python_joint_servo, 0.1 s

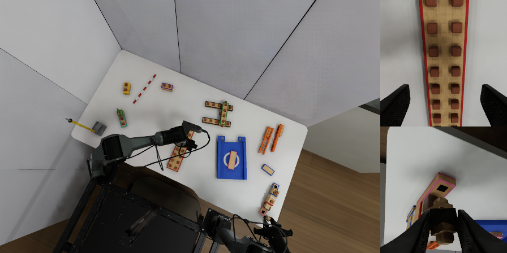R joints -90 95 -41 36 56 46, 112 -516 83, 45 17 -87, -37 93 -1, 28. L joints -49 119 -87 1 61 -50, 280 11 85, 1 0 -100, 2 -100 0, 77. Camera 153 -96 1151, 20 10 -97, 42 -91 0
right.servo_j([-1.566, 1.664, -0.713, 0.623, 0.971, 0.798])
right.gripper.move(0.028)
left.servo_j([-0.849, 2.079, -1.513, 0.025, 1.059, -0.873])
left.gripper.move(0.077)

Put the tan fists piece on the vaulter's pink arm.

right.servo_j([-1.556, 1.693, -0.706, 0.640, 0.935, 0.778])
right.gripper.move(0.000)
left.gripper.move(0.078)
